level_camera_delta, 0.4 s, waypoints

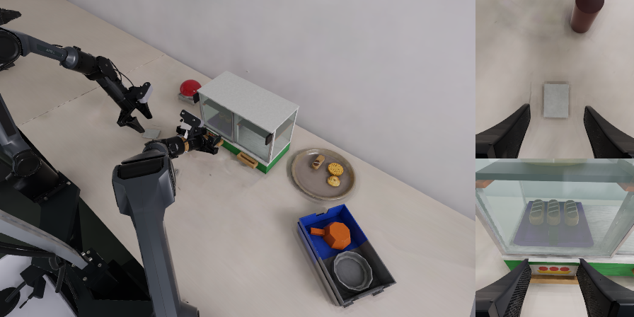R -90 638 612, 56 44 70, 79 -1 -62, 53. L -328 638 674, 37 93 -6, -16 0 -99, 65. Camera 698, 0 78 63, 100 0 0

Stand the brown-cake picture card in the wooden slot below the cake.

R500500500500500500495 L511548501500500500499
